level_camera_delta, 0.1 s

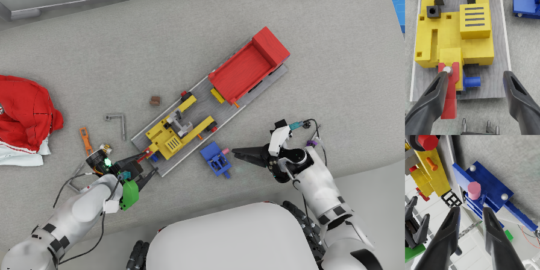R 94 989 49, -86 49 15, 38 80 -46, 18. L -111 940 23, 63 59 50, 61 3 -79, 41. Camera 1023, 1 100 9, 100 -1 0

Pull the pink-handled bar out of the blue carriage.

R500500500500500500499 L522489500498504508501
